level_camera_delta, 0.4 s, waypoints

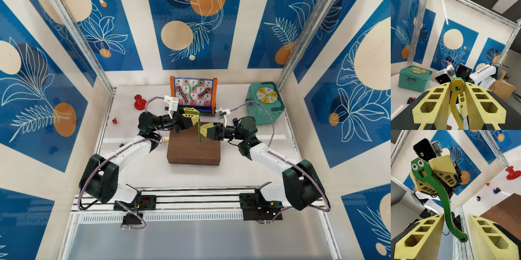R 23 685 392, -100 -5 8, 2 72 69, 39. L 0 606 413, 97 -23 8, -1 -37 -93, 23. Camera 973, -1 87 50, 100 1 0

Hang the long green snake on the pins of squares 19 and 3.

R496484497506499500499 L500500500500500500477
